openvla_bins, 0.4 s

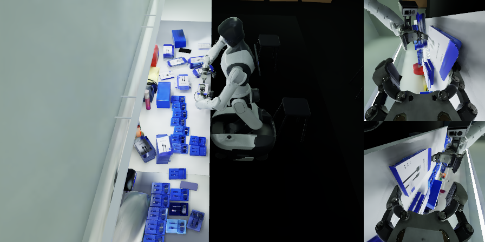R 230 -416 3210, -15 95 -28, -7 -30 -95, 120. L 211 -324 3121, 14 -62 77, -1 78 63, 119. Camera 2208, -1 -66 -75

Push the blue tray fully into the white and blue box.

128 128 128 128 128 128 255 129 125 131 128 128 128 255
